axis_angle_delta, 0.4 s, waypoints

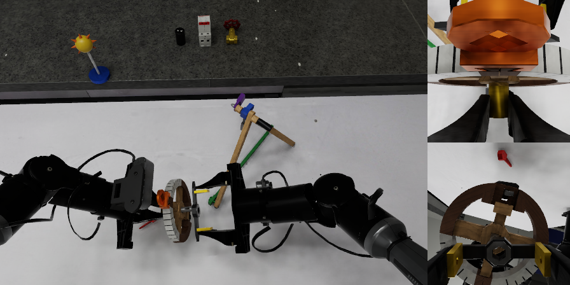R 241 -13 173, 9 87 -49, -96 -5 -26, 74. L 249 69 155, -1 -71 -70, -100 2 -1, 16. Camera 91 -23 710, 48 -2 -88, -5 -100 0

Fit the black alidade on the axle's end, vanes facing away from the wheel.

right position: 0.3 -0.1 -0.2; rotation: -0.55 -0.24 -0.80 0.4; gripper: 3.3
left position: 0.0 0.0 0.0; gripper: 0.0
